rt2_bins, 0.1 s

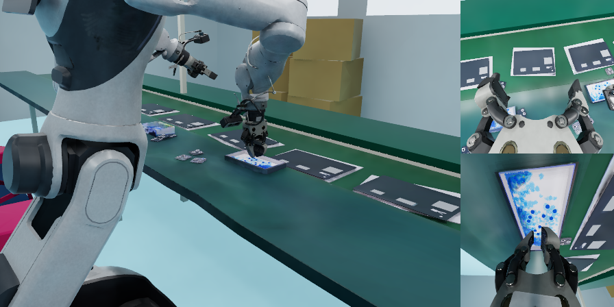R 389 -101 33, 0 0 -100, 100 0 0, 14. L 460 246 239, 82 -12 -56, -15 -99 -1, 121. Camera -422 -1025 428, 58 75 -30, 79 -61 0

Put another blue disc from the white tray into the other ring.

0 128 128 128 128 128 128 226 128 128 128 128 128 128 0
